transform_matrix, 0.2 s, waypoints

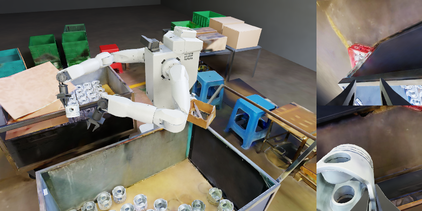R 776 -36 573, 12 42 -90, 98 -17 5, 8. L 644 289 574, 50 -7 -86, -77 43 -48, 31. Base. Camera 648 1366 1428, -33 -76 -56, -92 39 0
right matrix: 0.138 0.984 0.116 0.776 0.889 -0.175 0.423 -0.036 0.437 0.045 -0.899 0.573; gripper: 0.008
left matrix: -0.404 -0.765 0.501 0.644 -0.900 0.431 -0.067 0.289 -0.164 -0.478 -0.863 0.574; gripper: 0.031
base: 0.000 0.000 0.000

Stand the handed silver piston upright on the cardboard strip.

right matrix: 0.145 0.981 0.130 0.760 0.886 -0.187 0.425 -0.075 0.441 0.054 -0.896 0.582; gripper: 0.000
left matrix: -0.421 -0.761 0.494 0.633 -0.894 0.441 -0.082 0.316 -0.156 -0.476 -0.866 0.567
base: 0.000 0.000 0.002
